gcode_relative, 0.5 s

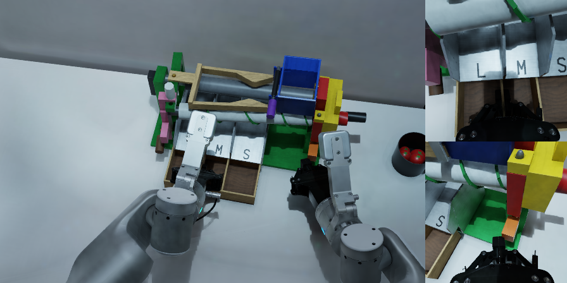R 627 -101 58, 81 31 -50, 35 -94 -1, 0. L 607 85 25, 70 -3 -71, -4 -100 0, 3. Camera 103 -15 1043, 48 8 -87, 15 -99 0

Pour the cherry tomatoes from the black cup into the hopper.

T1 G91 G1 X0.1 Y0.0 Z-0.2
T2 G91 G1 X5.4 Y0.3 Z-1.1 A0.0 B0.0 C0.0 S0.0
